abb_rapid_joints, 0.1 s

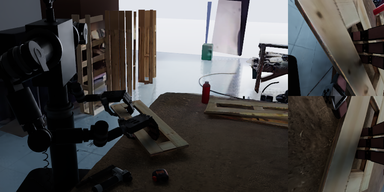R joints 115 -78 -115 -67 -45 -26 59, 565 -140 65, -1 93 -37, 99 -5 -16, 55, tips -39 86 161, -14 163 188, -24 179 158, -26 193 126. L joints 93 85 134 87 110 -41 76, 410 191 63, 48 -78 -40, -81 -57 14, 57, tips -32 -93 161, -8 -174 182, -27 -181 147, -32 -191 113. Torso joints 27. Base. Camera 666 -1796 919, -5 94 -34, 100 5 0
T_ROB_R: MoveAbsJ [114.8,-78.3,-115.0,-66.9,-44.9,-26.4,58.8], vmax, fine, tool0;
T_ROB_R: g_MoveTo 54.6;
T_ROB_R: Set_thumb [-39.3,86.2,161.4];
T_ROB_R: Set_index [-13.9,163.5,188.3];
T_ROB_R: Set_middle [-24.0,179.3,158.0];
T_ROB_R: Set_ring [-26.1,193.1,126.3];
T_ROB_L: MoveAbsJ [92.5,85.4,134.2,86.9,109.6,-41.2,75.8], vmax, fine, tool0;
T_ROB_L: g_MoveTo 56.7;
T_ROB_L: Set_thumb [-32.3,-93.5,160.9];
T_ROB_L: Set_index [-8.0,-173.6,181.9];
T_ROB_L: Set_middle [-27.1,-181.1,146.9];
T_ROB_L: Set_ring [-31.5,-191.0,113.3];
Set_torso [26.9];
Set_base [0.0,0.0,0.0];

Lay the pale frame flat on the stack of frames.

T_ROB_R: MoveAbsJ [115.1,-78.0,-115.8,-68.0,-45.4,-25.0,59.8], vmax, fine, tool0;
T_ROB_R: g_MoveTo 51.9;
T_ROB_R: Set_thumb [-38.9,86.2,161.5];
T_ROB_R: Set_middle [-24.0,179.2,157.9];
T_ROB_R: Set_ring [-26.1,193.3,126.4];
T_ROB_L: MoveAbsJ [92.7,85.0,132.6,88.4,108.5,-38.8,76.5], vmax, fine, tool0;
T_ROB_L: g_MoveTo 55.6;
T_ROB_L: Set_thumb [-32.2,-93.4,161.2];
T_ROB_L: Set_index [-8.7,-174.2,182.5];
T_ROB_L: Set_middle [-27.2,-181.0,146.8];
T_ROB_L: Set_ring [-31.2,-191.4,113.6];
Set_base [0.0,0.1,0.0];
